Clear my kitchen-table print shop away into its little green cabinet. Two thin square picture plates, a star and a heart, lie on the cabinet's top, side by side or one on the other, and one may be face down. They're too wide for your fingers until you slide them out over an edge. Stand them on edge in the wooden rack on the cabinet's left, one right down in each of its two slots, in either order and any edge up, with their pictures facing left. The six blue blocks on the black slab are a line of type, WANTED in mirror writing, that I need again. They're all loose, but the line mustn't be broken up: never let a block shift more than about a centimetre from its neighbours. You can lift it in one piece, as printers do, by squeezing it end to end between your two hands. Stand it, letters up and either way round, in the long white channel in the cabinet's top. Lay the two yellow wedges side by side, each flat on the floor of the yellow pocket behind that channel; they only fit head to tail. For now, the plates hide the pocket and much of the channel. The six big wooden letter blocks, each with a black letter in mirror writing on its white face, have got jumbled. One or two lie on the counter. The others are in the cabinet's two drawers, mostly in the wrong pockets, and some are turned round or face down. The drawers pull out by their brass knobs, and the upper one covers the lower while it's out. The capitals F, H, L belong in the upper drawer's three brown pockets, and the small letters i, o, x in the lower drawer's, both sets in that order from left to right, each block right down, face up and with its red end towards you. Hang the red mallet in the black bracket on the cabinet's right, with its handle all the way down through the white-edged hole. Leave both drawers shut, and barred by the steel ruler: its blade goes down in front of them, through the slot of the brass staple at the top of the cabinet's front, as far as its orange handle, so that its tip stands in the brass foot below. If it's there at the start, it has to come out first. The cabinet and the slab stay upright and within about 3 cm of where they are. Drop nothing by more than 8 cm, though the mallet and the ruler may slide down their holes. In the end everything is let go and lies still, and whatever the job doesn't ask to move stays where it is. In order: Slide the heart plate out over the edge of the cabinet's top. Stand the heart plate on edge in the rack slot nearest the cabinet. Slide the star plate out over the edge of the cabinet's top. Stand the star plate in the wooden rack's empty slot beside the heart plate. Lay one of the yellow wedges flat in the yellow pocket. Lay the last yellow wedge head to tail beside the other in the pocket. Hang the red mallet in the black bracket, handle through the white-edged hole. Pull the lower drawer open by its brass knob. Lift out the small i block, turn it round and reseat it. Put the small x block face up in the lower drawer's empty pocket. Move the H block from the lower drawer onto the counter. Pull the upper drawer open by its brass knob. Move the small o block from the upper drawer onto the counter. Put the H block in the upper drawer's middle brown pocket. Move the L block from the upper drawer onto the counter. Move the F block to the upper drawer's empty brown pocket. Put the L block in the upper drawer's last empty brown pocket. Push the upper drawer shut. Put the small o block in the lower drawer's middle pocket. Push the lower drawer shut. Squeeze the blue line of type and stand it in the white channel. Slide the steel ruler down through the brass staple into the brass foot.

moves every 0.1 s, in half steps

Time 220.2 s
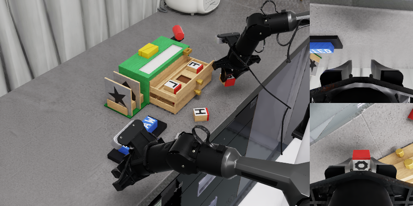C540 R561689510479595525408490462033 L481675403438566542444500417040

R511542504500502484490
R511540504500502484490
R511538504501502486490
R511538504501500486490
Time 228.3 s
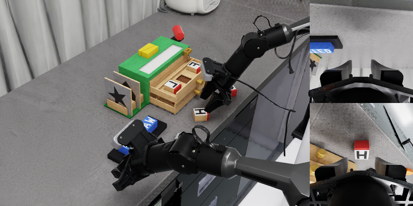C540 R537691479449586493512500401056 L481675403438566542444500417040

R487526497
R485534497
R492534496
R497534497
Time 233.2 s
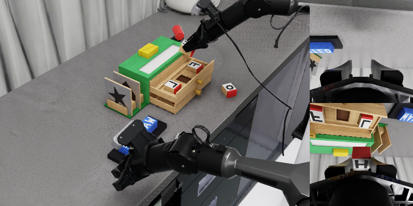C540 R523653501429568518467490406033 L481675403438566542445500417040

R492548543498520486490
R494550539500518487490
R495554538501518486490
R497558537501518483490
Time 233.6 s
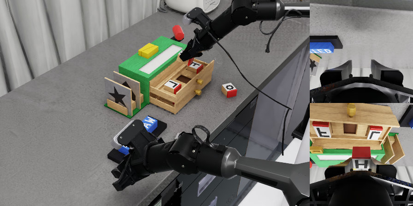C540 R522665505439576522456491410033 L481675403438566542445500417040

R500556534501518483490
R502536527503512487490
R502526524505510491490
R502520522505510493490
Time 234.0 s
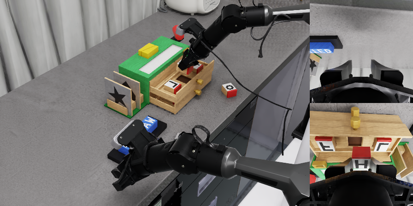C540 R522674508448582525449494414033 L481675403438566542445500417040

R502518522505510493490
R503510519506506495490
R503506519506504495490
R504502517507504496490
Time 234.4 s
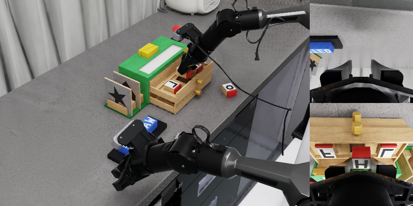C540 R523679509453584526446495416033 L481675403438566542445500417040

R504502517507504496490
R503500519507504496490
R504500517507504496490
R504500517507504496490
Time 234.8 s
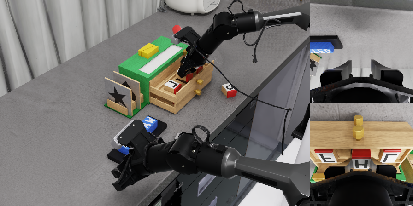C540 R523682510456586527444497417033 L481675403438566542445500417040

R503492516507504499490
R502486514507502499490
R503482513507500502490
R503478513507500502490
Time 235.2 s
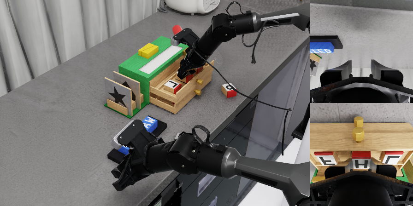C540 R523684510458587527443498418033 L481675403438566542445500417040

R503478513508500504490
R503478513508500504490
R502480512507500502490
R502482509
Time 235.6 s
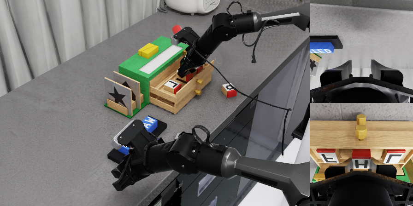C540 R523683511458586529443500418033 L481675403438566542445500417040

R501486504
R501492502
hold
hold
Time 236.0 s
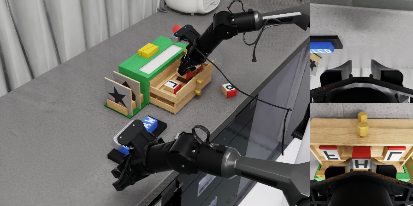C540 R523681512457585530443500418033 L481675403438566542445500417040

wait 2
R499506498
R497512497497500500490
R497518497
R496522495
R496522495
R497520497
R497518497
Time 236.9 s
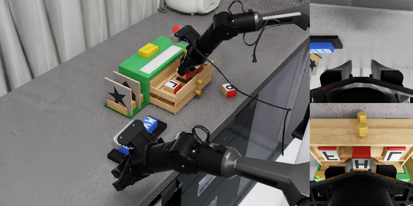C540 R523682512457585530443499418033 L481675403438566542445500417040

R497518497
R499518498
R499518498
R499516498
R499510498
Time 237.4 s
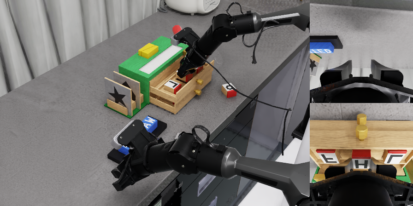C540 R523684512457585529443500418033 L481675403438566542445500417040

R499504498
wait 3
R502506499
R502514499
R502518499498502501490
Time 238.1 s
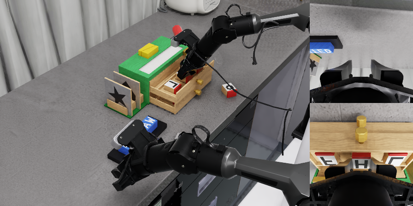C540 R523685511457586529443499418033 L481675403438566542445500417040

R499518498
R498512501
R498506501
R500504500502498499515
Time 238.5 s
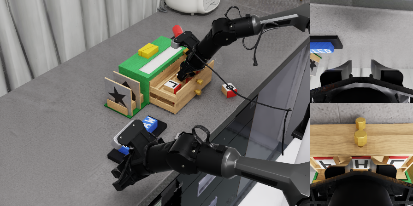C540 R523687511457586529442498418034 L481675403438566542445500417040

R500504500502498499515
R500506500502498499512
R500504500
hold
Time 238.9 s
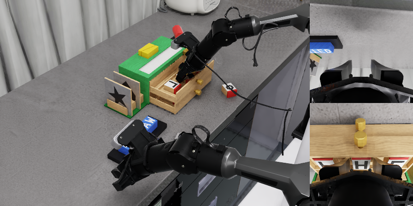C540 R523687511457586529442498418047 L481675403438566542445500417040

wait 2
R505484496
R508468494
R512454490
R514440488
R497448471
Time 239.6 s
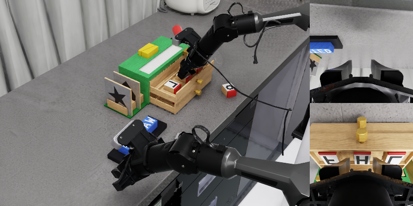C540 R524682511458586530442500418047 L481675403438566542445500417040

R481462453
R472476445497498500506
R474486451497500500507
R479490463
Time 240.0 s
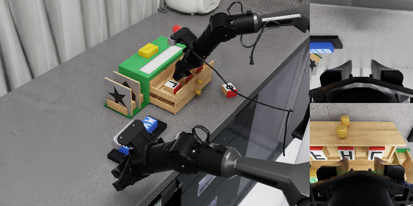C540 R520679502457586528444498417053 L481675403438566542445500417040

R488490479
R490490482
R491490484
R491490484
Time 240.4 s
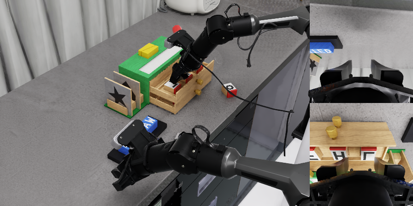C540 R518679499457586528444498417053 L481675403438566542445500417040

R491488484
R491488486
R493488488
R494488487
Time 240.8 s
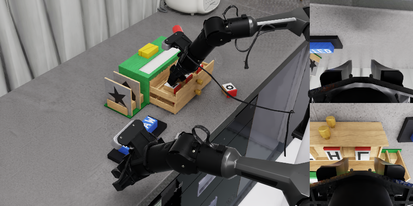C540 R516679496457586528443498418053 L481675403438566542445500417040

R498488491
R499488496
R502488499
R503488500
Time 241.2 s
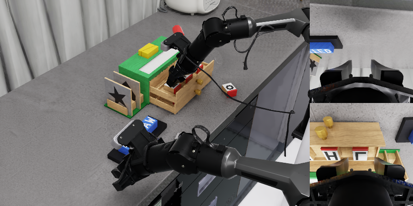C540 R515679495457586528443498418053 L481675403438566542445500417040

R503488500
R503488500
R501490502
R501492502
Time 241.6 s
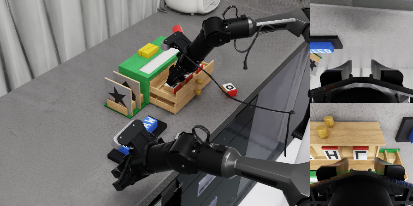C540 R515678495458586528443499418053 L481675403438566542445500417040

R501494502
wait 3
R497512503
R492522506
R491530508
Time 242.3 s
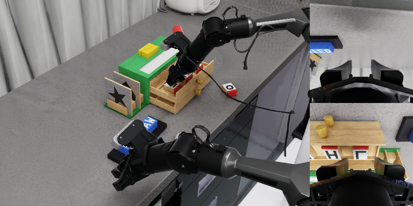C540 R515678495457586528443499418053 L481675403438566542445500417040

R492530506
R494534508
R495534509
R493534511
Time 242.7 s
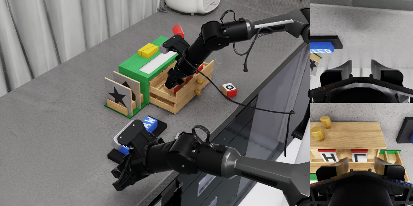C540 R514681496457586528444499417053 L481675403438566542445500417040

R493532511
R495532509
R495532509
R496526508
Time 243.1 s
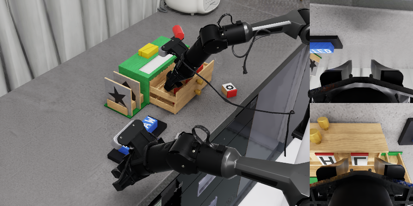C540 R513684496457586528444499417053 L481675403438566542445500417040

R498520507
R500516506
R501514507
R500512506
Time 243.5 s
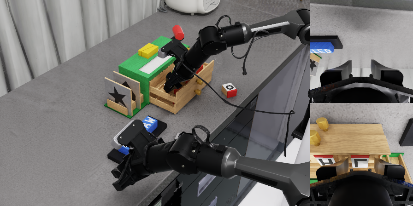C540 R513686497457586528443499418053 L481675403438566542445500417040

R500508503
hold
hold
hold
hold
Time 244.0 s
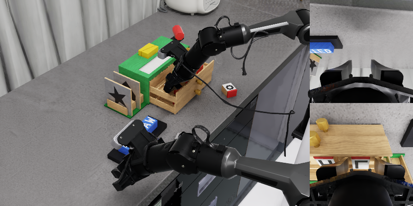C540 R513687497457586528443499418053 L481675403438566542445500417040

R500500500498502501460
R500500500498502501460
R500500500500500500462
R500498497500500500468
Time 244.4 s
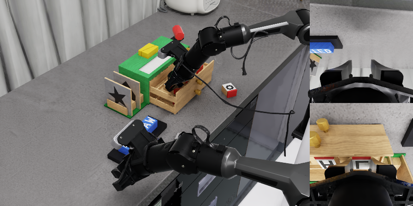C540 R513687497457586529442499418033 L481675403438566542445500417040

R500498497500500500468
R500498497500500500468
R500474497
R502450499
R508438491500494506490
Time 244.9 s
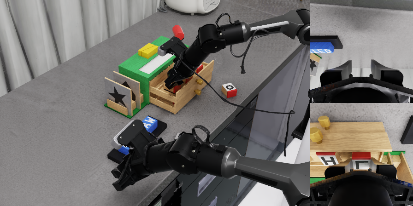C540 R513683498458586529442499418033 L481675403438566542445500417040

R513438481499488511490
R518440475499486514490
R520444470500484516490
R524442464500480518490
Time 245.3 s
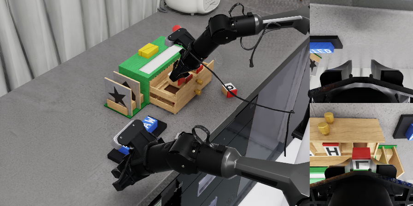C540 R516675495450583526447495415033 L481675403438566542445500417040

R528438461500476521490
R534438456499474524490
R537442454499474524490
R543466448500474518490
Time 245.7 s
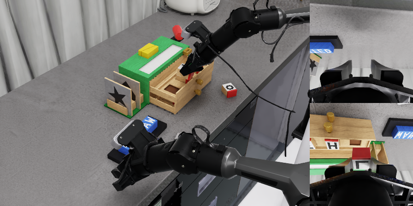C540 R523665489439577519459490409033 L481675403438566542445500417040

R546490446502472512490
R540528454501474502490
R530554461502476496490
R520568470501480492490
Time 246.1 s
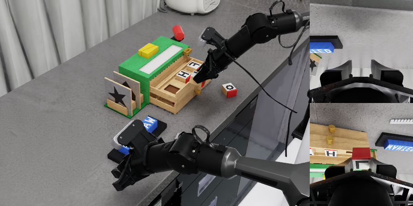C540 R531670483437577513471492405033 L481675403438566542445500417040

R515572474502482490490
R508574478501484489490
R503574479501484489490
R496552483499488493490
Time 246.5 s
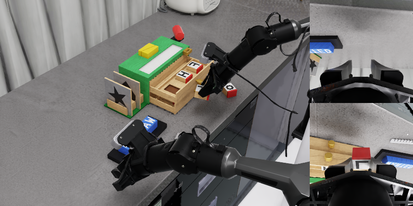C540 R535681481442581510478496403033 L481675403438566542445500417040

R494552487499490493490
R494552487499492493490
R494554487501492492490
R494544490499494493490
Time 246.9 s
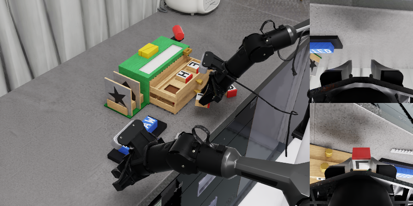C540 R535688481445583508481497402033 L481675403438566542445500417040

R494538490499494493490
R492534491498494494490
R494534490498494494490
R494532490498496494490
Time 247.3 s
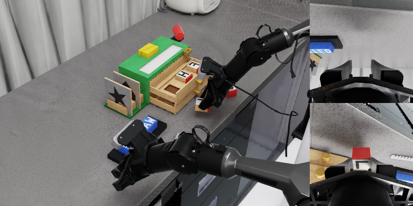C540 R535691480447584508484499401033 L481675403438566542445500417040

R494532492
R495532494499498496490
R495530494499496496490
R495524494
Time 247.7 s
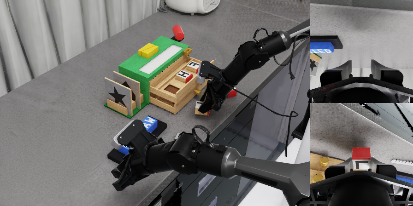C540 R535694480448585507485499401033 L481675403438566542445500417040

R495518494
R495516494
R495514494
R495514494
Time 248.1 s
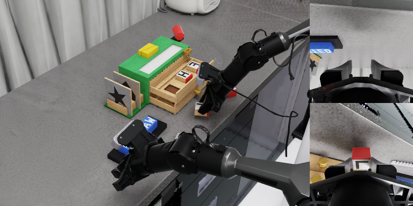C540 R535695480449585507486500401033 L481675403438566542445500417040

R498510494
R499506496
hold
hold
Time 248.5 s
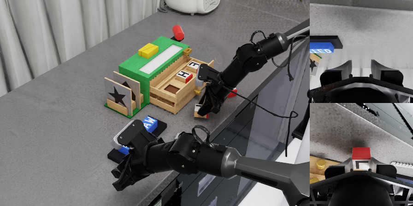C540 R535696479449586506486499401033 L481675403438566542445500417040

hold
hold
R500508500
R503516500
R503522500
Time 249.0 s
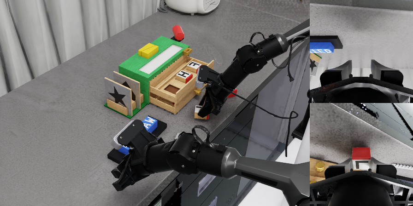C540 R535698479449586506486499401033 L481675403438566542445500417040

R501524502
R498516501
R498508501
R501506502500502500515
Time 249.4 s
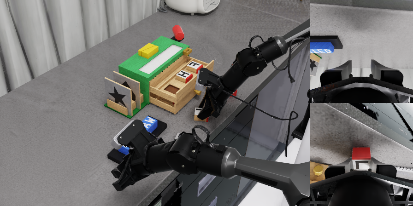C540 R535700479448585506487498401034 L481675403438566542445500417040

R501506502500502497515
R503506503500502497512
R501502502
hold
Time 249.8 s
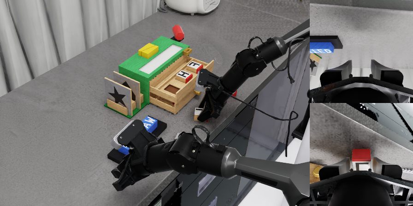C540 R535701479449586506486498401047 L481675403438566542445500417040

hold
hold
R506482500
R510466499
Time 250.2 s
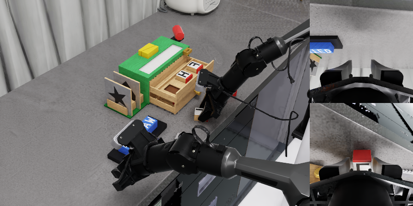C540 R536700479450586507485499401047 L481675403438566542445500417040

R512450498
R512440495
R504428502499500511500
R499420508497502518500
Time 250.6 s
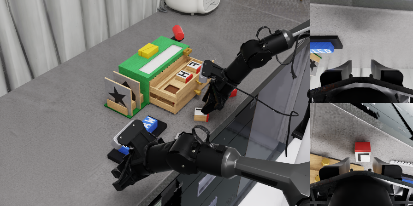C540 R537692479448585507485499401047 L481675403438566542445500417040

R493412514498504523500
R491408521498506525500
R491406523498506525500
R491406526498508525500
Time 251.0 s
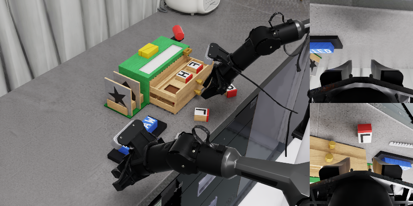C540 R536678482439579508482496402047 L481675403438566542445500417040

R491406526498508525500
R491406526498508525500
R489404527498508525500
R490404529499508524500
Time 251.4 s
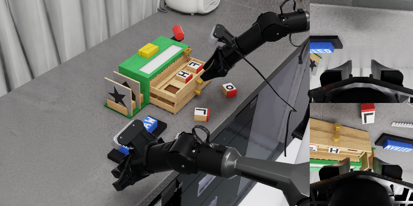C540 R535665486430571510478493403047 L481675403438566542445500417040

R490404532499508524500
R490404535501508526500
R490406537501510526506
R489406540501512526506
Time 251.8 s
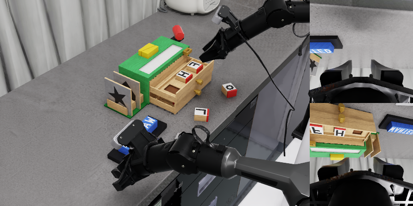C540 R534652492424563515474490404051 L481675403438566542445500417040

R490410547501514523500
R489414556501516523500
R491434567501518517500
R491454576501520510500
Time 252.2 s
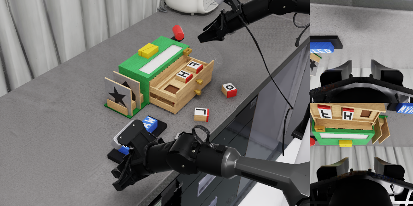C540 R534641501421557523465488407052 L481675403438566542445500417040

R489492574500520500500
R488522570498518491500
R489544559497516487500
R491554552497514484500
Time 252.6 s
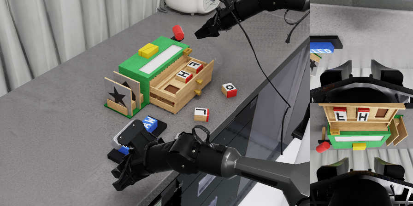C540 R534647512429564530454490412052 L481675403438566542445500417040

R495560544496510483500
R498566541495510481500
R498574538492510478500
R499578533494508477500
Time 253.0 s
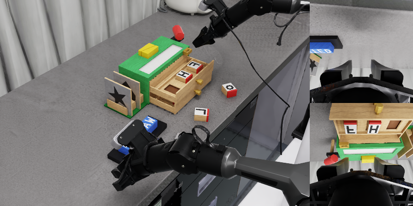C540 R534659518440574531448493415052 L481675403438566542445500417040

R499574530492506478500
R499564524493506482500
R500552521496504485500
R500530513498502491500
